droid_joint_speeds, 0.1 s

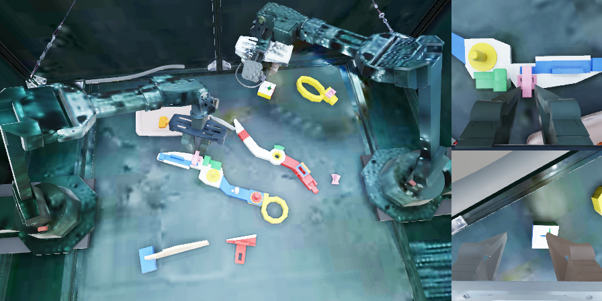R joints -47 35 -21 -1 76 -110, 375 -122 72, 0 -2 -100, -45 -89 2, 55. L joints 28 29 0 -14 75 -37, 137 87 44, -31 12 -94, 38 93 -1, 19. Camera -168 27 795, 37 -3 -93, -9 -100 -1

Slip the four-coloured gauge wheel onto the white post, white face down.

[0.00, 0.05, -0.03, 0.00, 0.00, -0.02, 0.00, 0.00, 0.00, 0.00, 0.00, 0.00, 0.00, 0.66]
